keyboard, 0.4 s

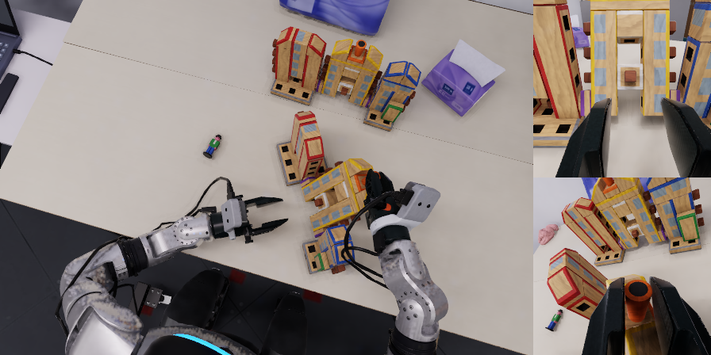R 189 674 204, -7 32 94, 87 48 -10, 18. L 25 773 165, 97 2 23, 23 1 -97, 35. Camera 857, 0 96 29, 100 0 0

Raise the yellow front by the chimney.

R> a39 r14 s9 i3 q1 l14 x3
